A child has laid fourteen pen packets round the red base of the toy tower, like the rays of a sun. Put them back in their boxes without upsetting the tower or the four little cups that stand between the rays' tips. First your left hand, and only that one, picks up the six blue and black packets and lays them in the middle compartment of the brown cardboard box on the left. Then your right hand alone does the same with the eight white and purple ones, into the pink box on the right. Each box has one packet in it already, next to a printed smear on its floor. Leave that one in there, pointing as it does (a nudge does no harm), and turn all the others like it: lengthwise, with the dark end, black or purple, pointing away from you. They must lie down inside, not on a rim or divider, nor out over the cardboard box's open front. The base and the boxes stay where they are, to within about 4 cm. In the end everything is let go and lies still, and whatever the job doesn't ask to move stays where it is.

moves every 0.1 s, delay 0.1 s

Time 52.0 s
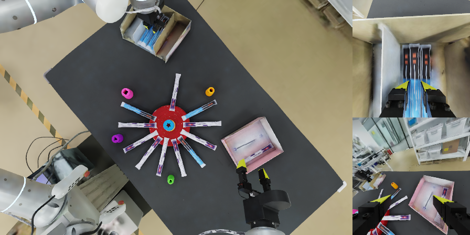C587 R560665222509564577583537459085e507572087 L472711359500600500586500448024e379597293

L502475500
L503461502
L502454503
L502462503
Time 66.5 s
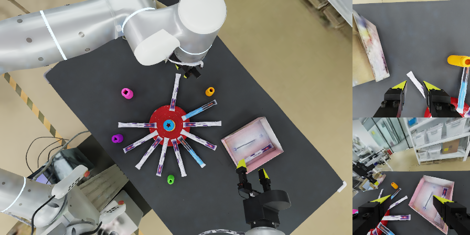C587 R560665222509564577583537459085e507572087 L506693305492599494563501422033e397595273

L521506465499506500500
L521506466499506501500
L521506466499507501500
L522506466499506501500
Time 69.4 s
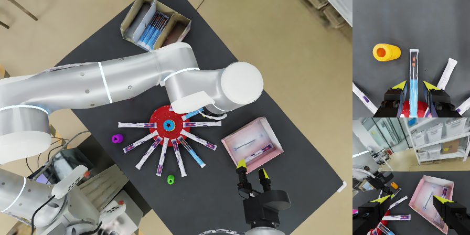C587 R560665222509564577583537459085e507572087 L524708273487599493547500412034e413612260

L495513499
L498506500500500501493
L498503500500500501493
L499502500501500500468
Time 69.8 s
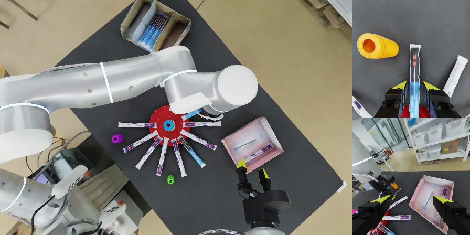C587 R560665222509564577583537459085e507572087 L523712272486599492547500412028e413612260

L500500501501500500472
L499498500500500500484
L499496500500500500484
L500485501500500500484
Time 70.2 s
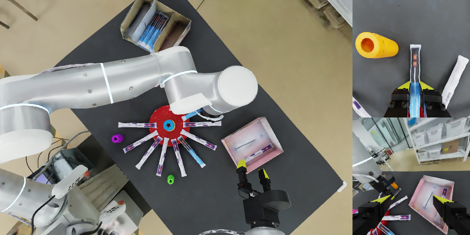C587 R560665222509564577583537459085e507572087 L523711272486599493547500412016e413612260

L500475500
L501460498
L499449495
L499447493
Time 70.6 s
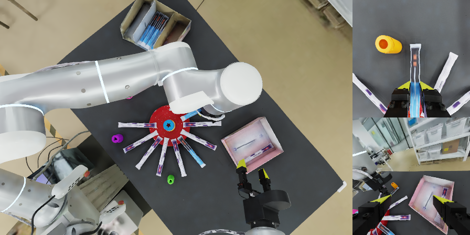C587 R560665222509564577583537459085e507572087 L522700271485599492547500412016e411607259

L498451493
L495459500
L492463507501498499490
L489474520501496498490
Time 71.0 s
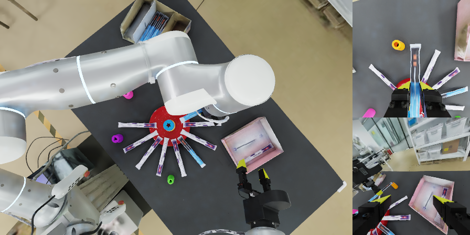C587 R560665222509564577583537459085e507572087 L520683270486599493548500412016e407598259

L486484530501495498490
L483494537501494499490
L482499538501494499490
L482501538501494499490
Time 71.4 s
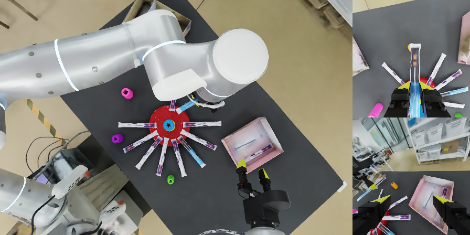C587 R560665222509564577583537459085e507572087 L515679282490599493554500416016e402593263

L482501537501494500490
L482501538501494500490
L483502537501493499490
L482503537501493499490
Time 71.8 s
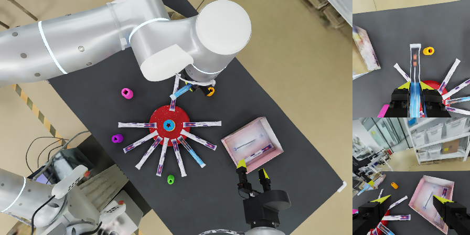C587 R560665222509564577583537459085e507572087 L510679295492599493560500420016e396591269

L480505537501494499490
L479506536501494499490
L478507535501494499490
L478507534501494500490
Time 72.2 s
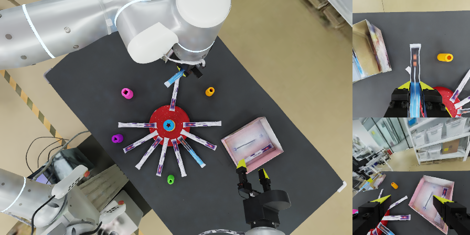C587 R560665222509564577583537459085e507572087 L503681308494600494566499425016e391589274

L477507534501494500490
L478507534502494499490
L478507534501494499490
L477507534501494500490
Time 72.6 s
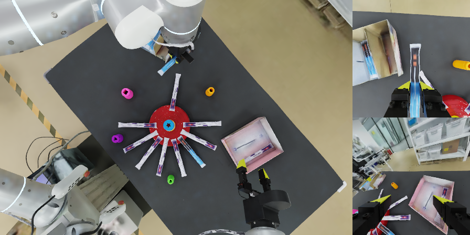C587 R560665222509564577583537459085e507572087 L496683320496600495572500430016e386588279

L478508535501494500490
L479507535501494499490
L479507534501493499490
L477508534502493500490
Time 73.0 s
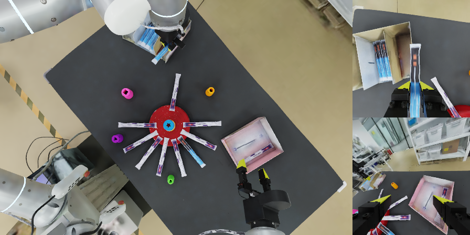C587 R560665222509564577583537459085e507572087 L489686333498600496577499437016e382588283

L478508534502494500490
L478508534501494499490
L478507534501494499490
L484505522501496500490
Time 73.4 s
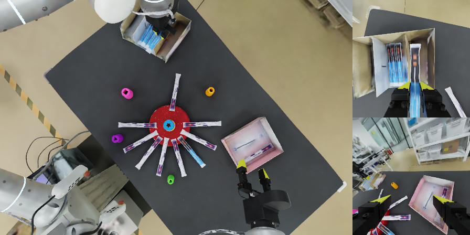C587 R560665222509564577583537459085e507572087 L482688345499600498582500443016e378589287

L487505519501496500490
L489504518501496499490
L489504517501496500490
L489505516501497500490
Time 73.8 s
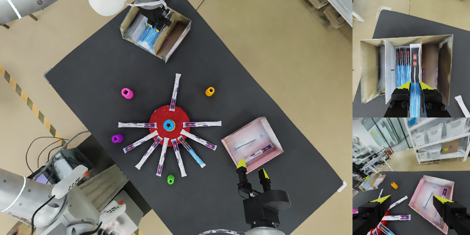C587 R560665222509564577583537459085e507572087 L477690352500600500585500447016e376589289

L492505513501498500490
L492504512
L493504511
L495503510
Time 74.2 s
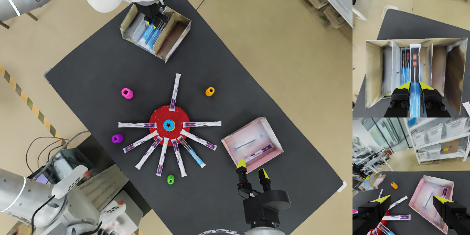C587 R560665222509564577583537459085e507572087 L475692355500600500586500448016e375590291

L496502508
L496502506
L496502506
L496503506
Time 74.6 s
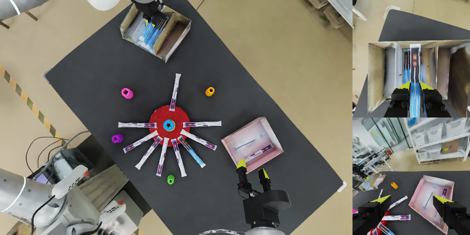C587 R560665222509564577583537459085e507572087 L474693357500600500586500448016e375591292

L496503507
L497502505
L498500503
L499500502
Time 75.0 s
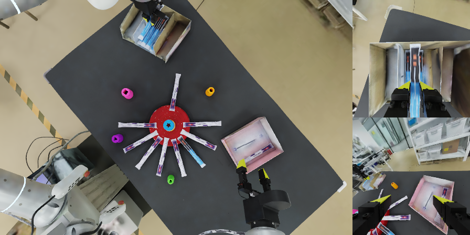C587 R560665222509564577583537459085e507572087 L473694359500600500586500448016e375592292

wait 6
L500504501
L500510501
L499521500
L500530498
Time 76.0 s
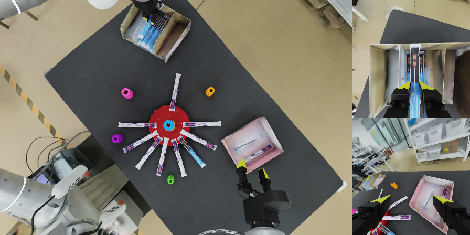C587 R560665222509564577583537459085e507572087 L473696361501600501586500449016e375593293

L499534496
L499533495
L499526494
L500518495
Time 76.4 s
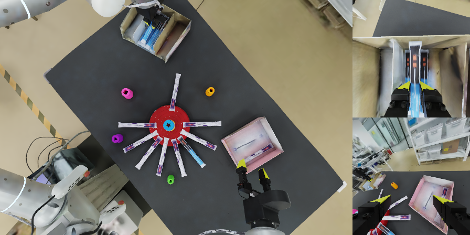C587 R560665222509564577583537459085e507572087 L472707361500600501586501449016e376597295

L501508496499501500514
L501504497499500500507
L501501497500500500505
L501498497
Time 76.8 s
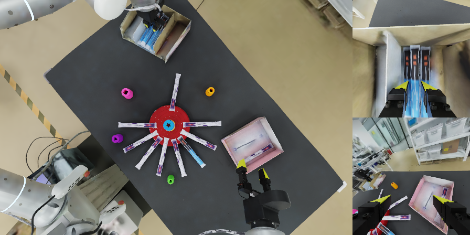C587 R560665222509564577583537459085e507572087 L473709360500600500586500448024e376598295

L501488497
L501478498
L502466499
L502458501
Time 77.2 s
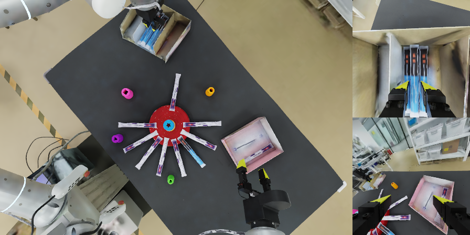C587 R560665222509564577583537459085e507572087 L472703359499600500585500448024e375595294

L507462491501498499500
L511470480501496499500
L513483468501495500500
L514492463501493500500
